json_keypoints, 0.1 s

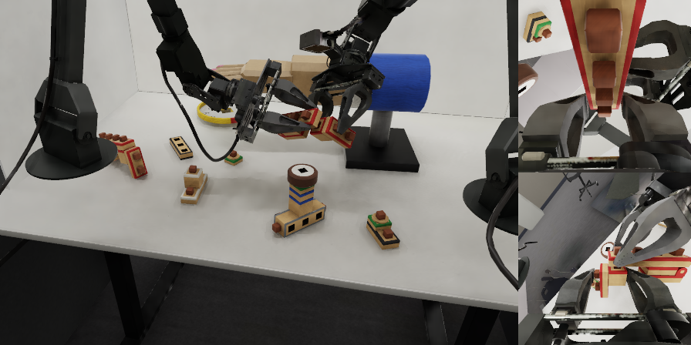R 232 -60 170, -71 23 -66, 60 69 -41, 58. L 221 -13 188, -10 -97 -21, 71 -22 67, 31. Camera -451 -73 476, 84 17 -52, 20 -98 0
{"right": {"points": [317.6, -86.7, 249.8, 208.9, -86.4, 185.9, 255.4, -32.8, 154.2]}, "left": {"points": [233.7, 103.3, 212.7, 239.4, -18.9, 204.7, 203.6, -7.9, 170.6]}}

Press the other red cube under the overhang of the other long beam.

{"right": {"points": [317.3, -85.0, 253.9, 220.3, -70.5, 182.2, 242.9, -44.4, 166.9]}, "left": {"points": [233.9, 103.4, 212.7, 228.7, -15.5, 194.3, 214.6, -11.1, 180.9]}}
